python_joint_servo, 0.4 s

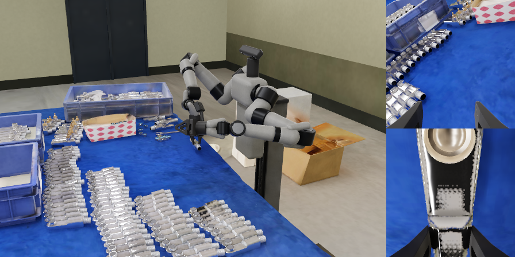R joints 45 162 97 -133 -59 -50 6, 287 25 56, 2 25 -97, -100 10 0, 28. L joints 44 78 66 -143 66 6 -30, 424 191 204, 67 -72 -16, -72 -59 -37, 39. Camera 910 1703 780, -32 -88 -34, -94 34 0
right.servo_j([0.786, 2.827, 1.688, -2.313, -1.033, -0.879, 0.103])
right.gripper.move(0.028)
left.servo_j([0.773, 1.354, 1.147, -2.500, 1.150, 0.104, -0.525])
left.gripper.move(0.039)

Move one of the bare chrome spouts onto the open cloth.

right.servo_j([0.789, 2.895, 1.671, -2.318, -1.220, -0.805, 0.244])
right.gripper.move(0.016)
left.servo_j([0.771, 1.355, 1.124, -2.492, 1.158, 0.086, -0.512])
left.gripper.move(0.040)
